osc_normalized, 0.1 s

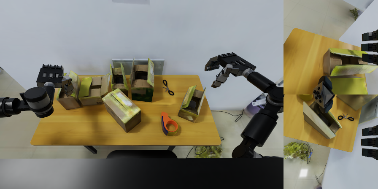R 568 -424 273, -17 7 -98, -90 40 19, 114, tips -111 -40 144, -162 -174 131, -136 -195 131, -109 -214 123. L 542 473 220, -20 21 -96, 57 82 6, 114, tips -109 43 144, -160 173 129, -134 194 129, -107 213 121. Base. Head 0 54. Camera 42 2 860, 58 0 -81, 0 -100 0

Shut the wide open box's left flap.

[0.000, 0.000, 0.000, 0.000, 0.000, 0.000, -1.00, 0.000, 0.000, 0.000, 0.000, 0.000, 0.000, 0.000, 0.000, 0.000, 0.000, 0.000, 0.000, -0.001, -0.001, -0.035, 0.000, 0.000, 0.000, -1.00, 0.000, 0.000, 0.000, 0.000, 0.000, 0.000, 0.000, 0.000, 0.000, 0.000, 0.000, 0.000, 0.000, 0.000, 0.000, 0.000, 0.000]
